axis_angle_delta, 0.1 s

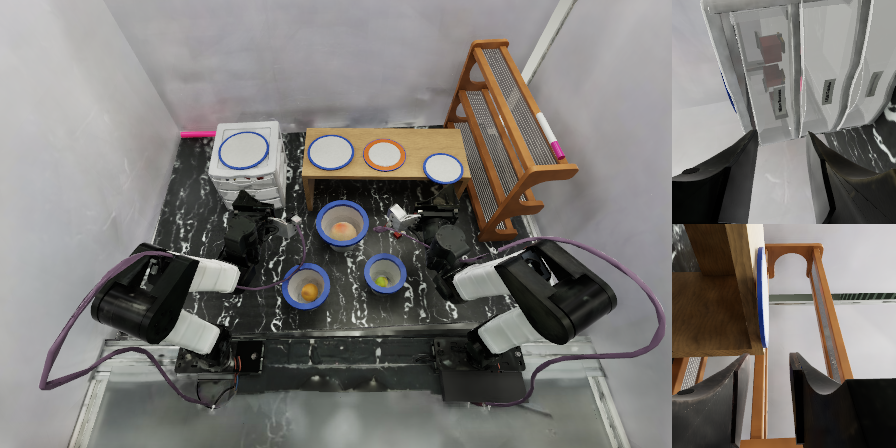R 351 -244 184, 100 -3 1, -1 -1 100, 31. L 370 261 135, 98 -1 -21, -21 1 -98, 35. Camera -122 11 846, 51 2 -86, 0 -100 -2

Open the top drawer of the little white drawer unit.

right position: -0.1 -0.1 -0.7; rotation: -0.17 0.30 0.94 1.1; gripper: 3.0
left position: 0.6 0.7 2.3; rotation: -0.16 -0.93 0.33 5.7; gripper: 3.4
